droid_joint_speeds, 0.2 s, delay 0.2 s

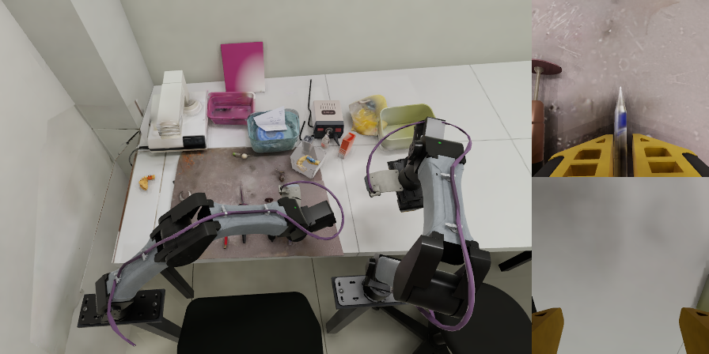R joints -20 67 58 -67 0 -113, 213 -406 161, 23 -8 -97, 97 5 23, 72. L joints -74 139 107 -46 -36 -70, 232 -125 13, 61 1 -79, 1 -100 0, 8. Camera -184 -47 891, 53 -2 -85, -6 -100 -2

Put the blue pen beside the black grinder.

[0.00, 0.00, 0.00, 0.00, 0.00, 0.00, 0.22, 0.00, 0.00, 0.00, 0.00, 0.00, 0.00, 1.00]
